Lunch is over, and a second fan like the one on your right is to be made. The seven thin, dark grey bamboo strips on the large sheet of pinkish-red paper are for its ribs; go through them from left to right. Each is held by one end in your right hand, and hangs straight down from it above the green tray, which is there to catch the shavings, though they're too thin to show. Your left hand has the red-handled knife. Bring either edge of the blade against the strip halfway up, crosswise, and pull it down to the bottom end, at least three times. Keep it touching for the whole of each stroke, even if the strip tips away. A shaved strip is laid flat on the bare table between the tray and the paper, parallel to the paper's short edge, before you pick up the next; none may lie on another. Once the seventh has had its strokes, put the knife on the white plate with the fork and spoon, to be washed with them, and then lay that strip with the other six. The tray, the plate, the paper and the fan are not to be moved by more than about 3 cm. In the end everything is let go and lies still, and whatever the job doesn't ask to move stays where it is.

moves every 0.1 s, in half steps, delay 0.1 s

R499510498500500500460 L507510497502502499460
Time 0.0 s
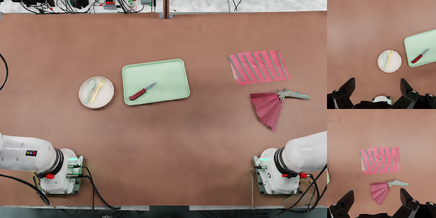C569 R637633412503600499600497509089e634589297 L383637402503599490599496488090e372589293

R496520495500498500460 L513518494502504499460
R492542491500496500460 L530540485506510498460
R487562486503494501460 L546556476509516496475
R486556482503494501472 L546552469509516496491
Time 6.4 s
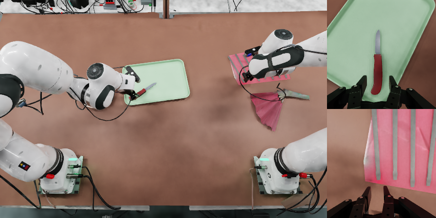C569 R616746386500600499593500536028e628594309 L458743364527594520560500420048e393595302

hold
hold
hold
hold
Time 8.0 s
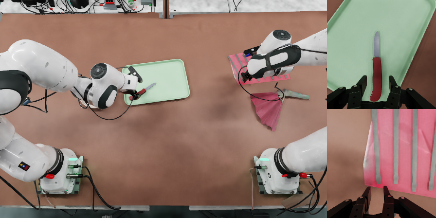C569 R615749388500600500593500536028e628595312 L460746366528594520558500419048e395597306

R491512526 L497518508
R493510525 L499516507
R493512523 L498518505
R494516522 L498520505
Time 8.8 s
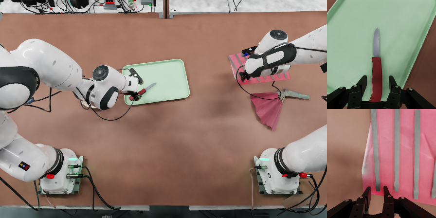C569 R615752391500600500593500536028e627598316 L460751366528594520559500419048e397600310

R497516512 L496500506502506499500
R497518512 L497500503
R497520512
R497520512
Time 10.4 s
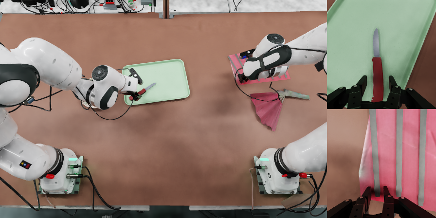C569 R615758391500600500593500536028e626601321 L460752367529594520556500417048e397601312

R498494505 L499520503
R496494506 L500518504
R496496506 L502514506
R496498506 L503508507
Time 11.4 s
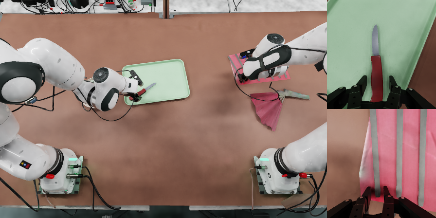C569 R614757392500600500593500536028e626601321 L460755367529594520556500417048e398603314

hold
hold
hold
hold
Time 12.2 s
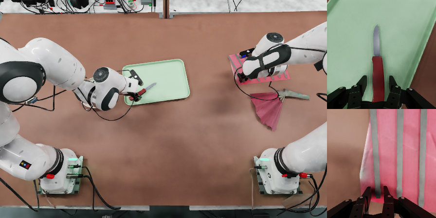C569 R614757392500600499593500536028e626601321 L460755367529594520556500417048e398603314

hold
hold
hold
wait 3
R503502501500500500472 L499498498498500501460
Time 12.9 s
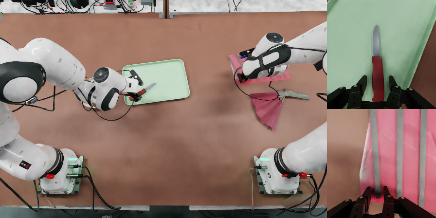C569 R614758392500600499593500536028e626601321 L460755367528594520556500417048e398603314

R503504501500500500472 L499500498498500501460
R503504501500500500473 L500500500500500500460
R501506497500500500488 L498500501500500500468
R501504497500500500488 L498498501500500500473
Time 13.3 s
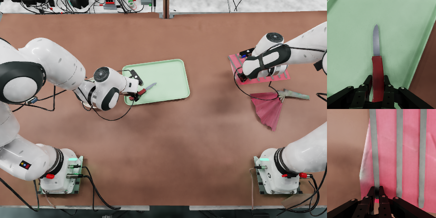C569 R614757392500600499593500536011e626601321 L460756367528594519556500417027e398603314

R501504497500500500488 L498498501500500500473
R501504497 L500498500500500500473
R501504497 L500500500
R501484497 L500482500
R499464498 L500466500
R492432497490508507490 L502438499502490499490
R485400496480518513490 L503410497502482499490
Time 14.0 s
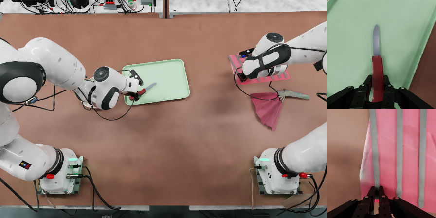C569 R614757392500600499593500536011e626601321 L460755367528594519556500417027e398603313

R472374495470526522490 L506396493504466498490
R462358497468530527490 L507398486504460498490
R469388498479520522490 L506414478505464496490
R459396496477520523490 L505428472502464495490
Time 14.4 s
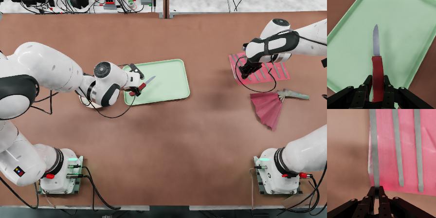C569 R611745392492599485597511522011e628598317 L462744370525594525566503425027e400597302

R466430493486512517490 L500446474501468493490
R453424492479518522490 L496452480500468496490
R461438495486514517490 L496456482500470496490
R448424496478520520490 L499452483500470496490
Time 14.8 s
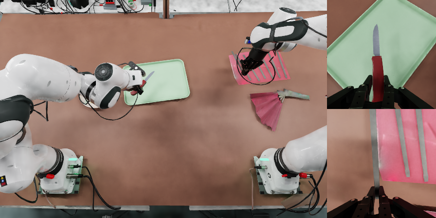C569 R607736391483596476597520513011e629596314 L463736369522593531576503435027e401594290

R458436499486514517490 L505454481499472494490
R443424499480520520490 L507452477499470494490
R454440500486514517490 L507460477498474494490
R441430500478520520490 L513452479499466494490
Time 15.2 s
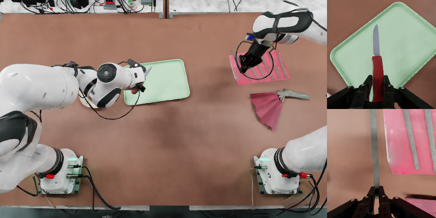C569 R602729390475592469596527503011e630596315 L465729368518592536585504447027e402592281

R426424500474524525490 L518444481501458493490
R410416500469530529490 L529436485504452494490
R401416504465532530490 L536428493507450497490
R399422505465532530490 L543426503513448499490
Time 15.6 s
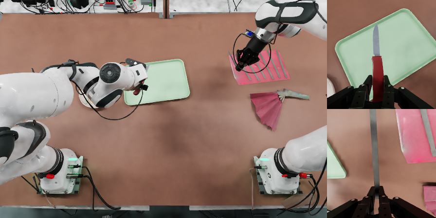C569 R592721388463584461593535487011e630597316 L467722364514592536593500464027e400591272

R399428505465530530490 L543426509515448500490
R422442506474522525490 L533442512513460501490
R420444507474522525490 L535446511513462501490
R415440504472524525490 L539450509511460500490
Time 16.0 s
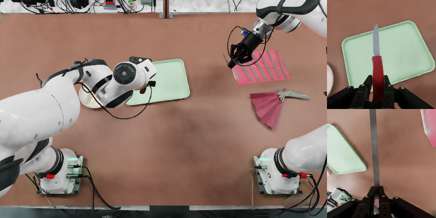C569 R580714388448573455585541467011e630599319 L474713363506591541599501485027e404594261

R426444506477520523490 L534460509508466499490
R422444506477522523490 L548464505507478497490
R415440504474524526490 L561470504506486498490
R427444503477520523490 L552480504504492498490
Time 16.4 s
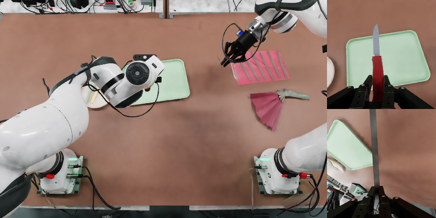C569 R569710387437562453577542453011e630601321 L479706363500590545600501498027e409597254

R423444503475522524490 L543488508502492499490
R415442504474524526490 L533496510502494499490
R428446505478520525490 L524502509501494497490
R422448501476522526490 L517504508501494497490
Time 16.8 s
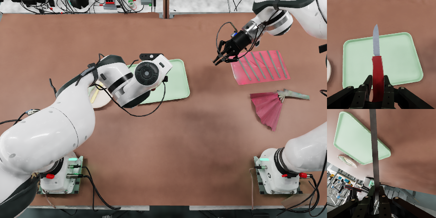C569 R558706387427550454567542439011e629602323 L485704363500589545600501499027e412599253

R418448501474524525490 L510504509499494498490
R430452500477522523490 L508504508
R424452496475522524490 L508504508
R418450497474526525490 L509504505
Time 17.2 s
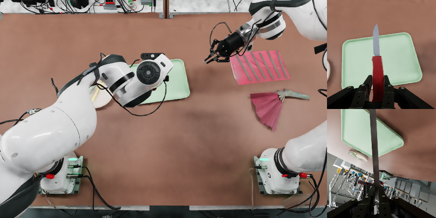C569 R547702387418537456557539427011e628604325 L486704363499589545600501500027e412599253

R431454497479522522490 L507504506
R424458496476524521490 L504502505
R417460499475526522490
R428464501479524518490
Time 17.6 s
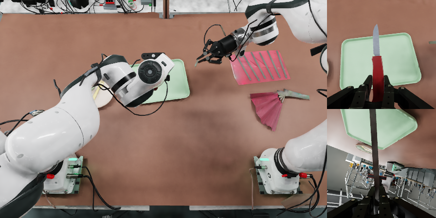C569 R537699386411523461545534417011e628605326 L487704364499589545600500502027e414600253

R423468499478524519490
R415468500476526519490
R428470501481524517490
R421474499479524518490
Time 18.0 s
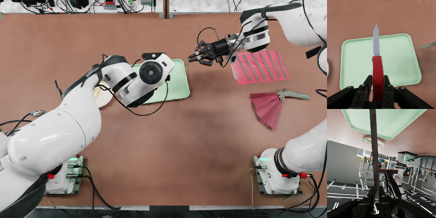C569 R526696386405510469532525409011e626606327 L487704364499589546600500502027e415601253

R416472502476528519490
R431472502479524516490
R432476499480522515490
R437478501482522514490
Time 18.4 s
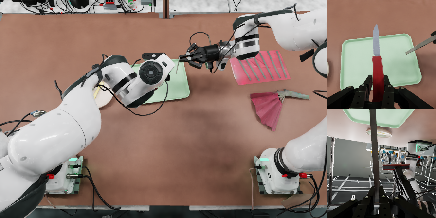C569 R514695385402499479520516403011e623608329 L487704364499589546600500502027e415601253

R441476504482522514490
R449480503485518511490
R456482504489516509490
R464480507491514508490
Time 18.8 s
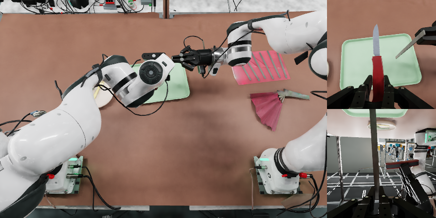C569 R506694385401491488512507401011e621609330 L487704364499589546600500502027e415601253

R470480506494514507490
R475480507494512507490
R474482505496512506490
R476482504496512506490
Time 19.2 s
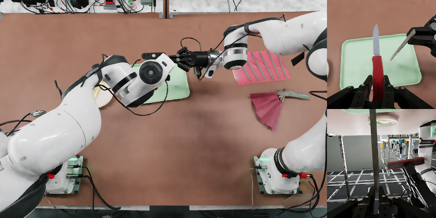C569 R502693385401487492508502400011e620610331 L487704364499589546600500502027e415601253

R476484504498512505490
R479484502500510504490
R486484504501508502490
R491484504503508501490
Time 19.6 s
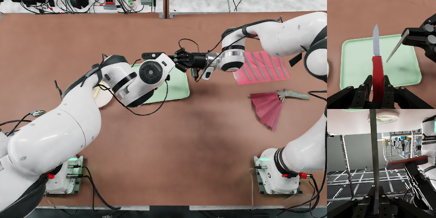C569 R500693385401485495505498400011e619611331 L487704365499589546600500502027e415601253

R494482507504508500490
R494482507504508500490
R493482505504506500490
R494482502504506500490
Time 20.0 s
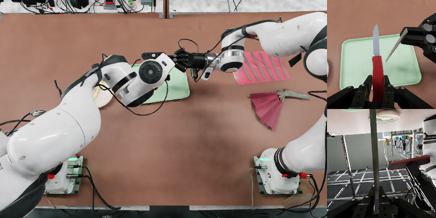C569 R499693385401484497504497400011e619611332 L487704364499589545600500502027e414601253

R498484501506504499490
R502488499
R506490498
R506494498
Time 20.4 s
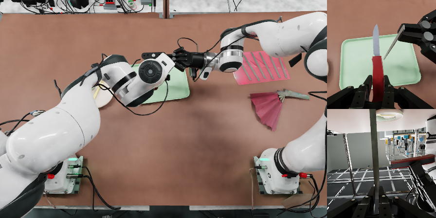C569 R498692386401484498502499400011e619611331 L487704364499589545600500502027e414600253

R505498496
R506502498
R504504498
R503502501
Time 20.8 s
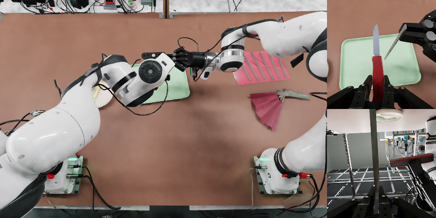C569 R498691385401485498502500400011e619610330 L487704364499589545600500502027e414600253

R503502503
R502500504
hold
hold
hold
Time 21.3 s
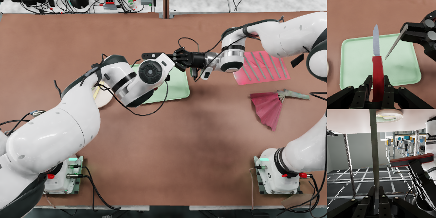C569 R499691385401485499501500400011e619610330 L487705364499589545600500502027e414601253

hold
L523508499
L548518494
L564530496
L569538503
L554548514
L539558520505494502490
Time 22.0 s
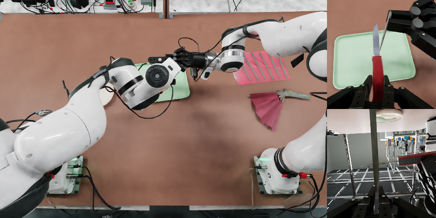C569 R499691385401485499501500400011e619610330 L495708361501590543600499499027e417602255

L523568523507494501490
L520576522507496501490
L518582521509496500490
L516584521507496501490
